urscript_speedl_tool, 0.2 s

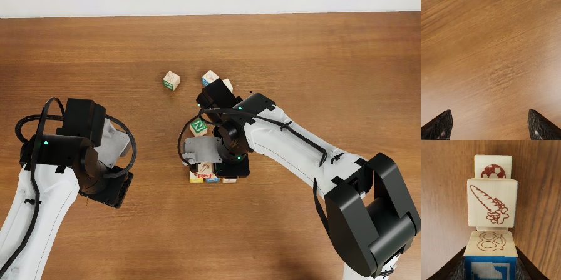R 49 819 287, -14 99 0, -6 -1 100, 30. L -177 754 220, 5 99 12, 94 0 -34, 66. Camera 888, 3 92 39, 100 -3 0

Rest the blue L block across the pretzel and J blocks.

speedl(in_tool([0.002, -0.001, 0.002, -0.01, 0.01, 0.00]), a=5) # right
rq_move(205) # right
speedl(in_tool([0.000, 0.000, 0.000, 0.00, 0.00, 0.00]), a=5) # left
rq_move(87) # left
